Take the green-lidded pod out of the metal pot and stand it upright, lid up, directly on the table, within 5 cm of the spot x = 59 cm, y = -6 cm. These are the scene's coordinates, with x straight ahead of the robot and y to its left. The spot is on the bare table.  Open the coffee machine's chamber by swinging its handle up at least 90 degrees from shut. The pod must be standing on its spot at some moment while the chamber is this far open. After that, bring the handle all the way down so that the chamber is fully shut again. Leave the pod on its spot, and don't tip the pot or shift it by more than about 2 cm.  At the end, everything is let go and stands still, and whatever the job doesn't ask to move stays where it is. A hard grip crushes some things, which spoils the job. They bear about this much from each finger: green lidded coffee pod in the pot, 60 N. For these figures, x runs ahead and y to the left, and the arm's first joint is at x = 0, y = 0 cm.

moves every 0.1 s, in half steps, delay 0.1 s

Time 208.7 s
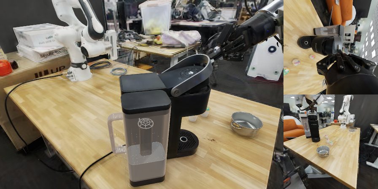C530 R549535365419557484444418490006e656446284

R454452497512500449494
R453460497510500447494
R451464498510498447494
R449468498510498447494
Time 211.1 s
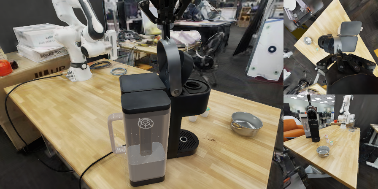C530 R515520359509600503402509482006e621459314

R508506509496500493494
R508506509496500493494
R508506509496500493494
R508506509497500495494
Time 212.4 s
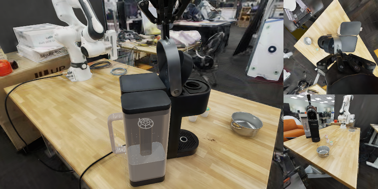C530 R515520359504600500402503482007e625456311

R578508521492498542493
R593512524495498546493
R601518525498500549493
R603526526500500549493
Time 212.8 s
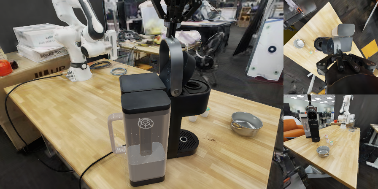C530 R520519360482598492403481483007e636451303

R603534526500500549493
R601542525500502549493
R597550523500502549493
R595558524500502549493
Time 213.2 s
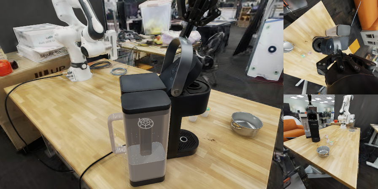C530 R531521362452587487414450485007e648446288

R588564523500502549493
R582570522499502547493
R576576522499502547493
R569580521499502547493
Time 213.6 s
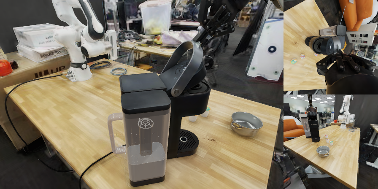C530 R540525363432571484429430489007e653446283

R561584520499502545493
R555588520497502546493
R544588518495500546493
R536588515495498548493
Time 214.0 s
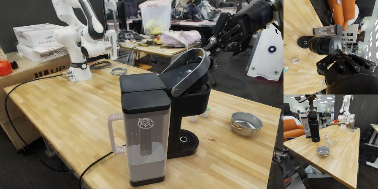C530 R549535365414548484453412493006e655446286

R526584515495498546493
R519582513495496546494
R510576510495496544494
R504570509494496542494
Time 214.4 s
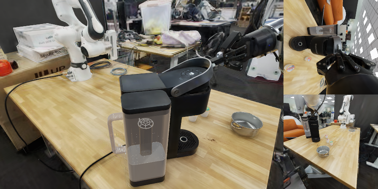C530 R553543366406529483472404496006e653446295

R500562508495498538494
R495554507497498535494
R491540508499498525494
R489536506498498521494
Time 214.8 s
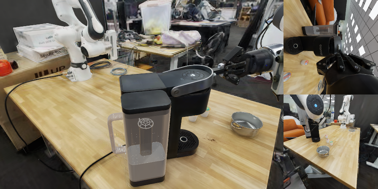C530 R555550366402512483488401500006e648449307

R487528507500496520494
R487526507500496520494
R487526507500496520494
R487526507500496520494
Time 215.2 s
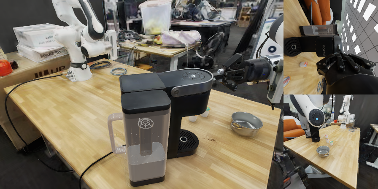C530 R555553366402504482495400501006e645451315

R485520505500498518494
R485518505501498516494
R485514505501498514494
R485514505502498510494
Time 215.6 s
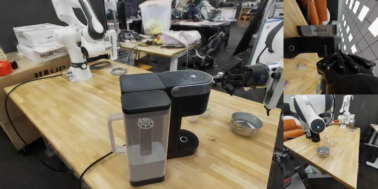C530 R555555366402497482502400502006e643454321

R485514505502498508494
R485514505501498506494
R485514505
R485514505
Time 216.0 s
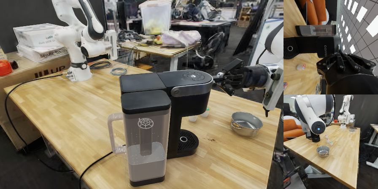C530 R555555366402496482503400502006e643454322

R485514505
R485514505
R485514505
R485514505
R485514505
R485514505
R485514505
R485514505
R491510504503498504530
R496504503503498504530
R507504505503498504528
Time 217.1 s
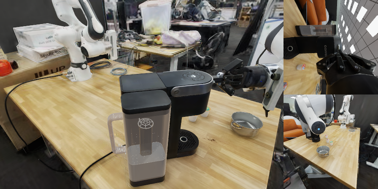C530 R555555367402496482503400502022e643454322

R515504505503498504518
R534502507503498504527
R549500511503498505519
R566488511501498506540
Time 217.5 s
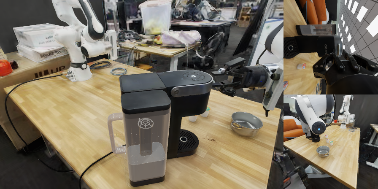C530 R557555368402497483503400502047e644455322

R575474509501496506540
R566468503501496504532
R555462497501496504523
R535466491501496504513
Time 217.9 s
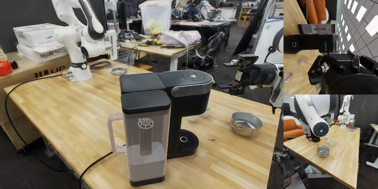C530 R565553371401496483504400502085e646454322

R523472483
R516480480
R516486480
R517488482
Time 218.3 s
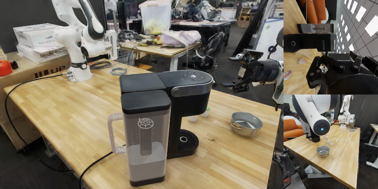C530 R566551372401495483504400501089e647453321

R515488483
R515488483
R515488483
R515488483
R515488483
R514490487
R511492494
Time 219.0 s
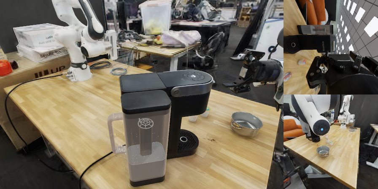C530 R568550370402494482505400502089e648453320

R507494496
R504496497
hold
hold
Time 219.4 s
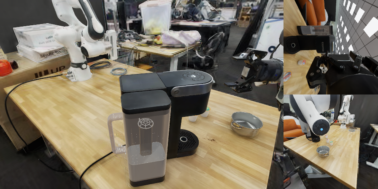C530 R568550369402494482506400501089e648453320

hold
hold
hold
hold
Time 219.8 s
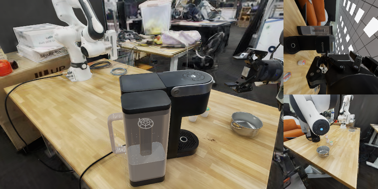C530 R568550369402494481506400502089e648453320

hold
hold
hold
hold
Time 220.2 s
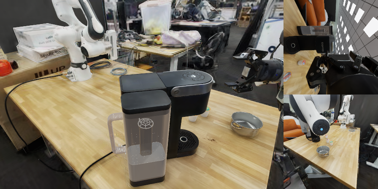C530 R568550369402494481506400502089e649453320

hold
hold
hold
hold
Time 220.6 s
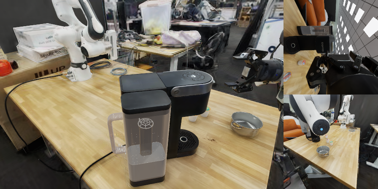C530 R568550369402494481506400502089e649453320

done
